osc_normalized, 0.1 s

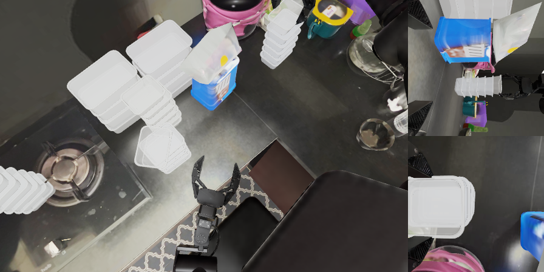R 488 -570 217, 0 0 -100, 99 13 0, 80. L 304 -126 74, 57 -82 0, -82 -57 1, 98. Camera 181 51 891, 24 -21 -95, -66 -75 0

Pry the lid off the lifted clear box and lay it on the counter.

[0.000, 0.000, 0.000, 0.000, 0.000, 0.000, -0.36, 0.000, 0.000, 0.000, 0.000, 0.000, 0.000, -0.91]
